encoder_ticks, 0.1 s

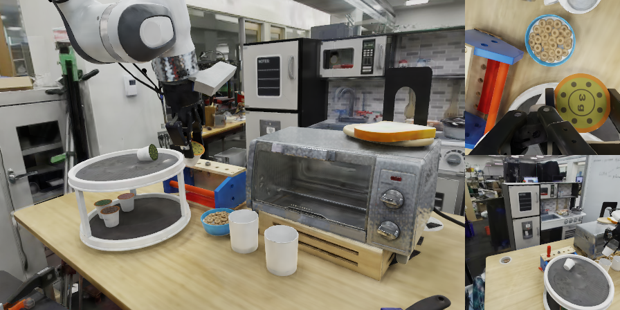R joints 14 -3 -12 -148 6 159 -106, 505 25 252, 23 5 -97, -95 -20 -24, 50. Camera -31 -427 433, 81 52 -28, 53 -85 -5
2210,2014,1916,368,2118,3858,840,50

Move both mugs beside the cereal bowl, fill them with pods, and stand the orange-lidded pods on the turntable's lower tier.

2156,1994,1923,336,1854,3873,943,31
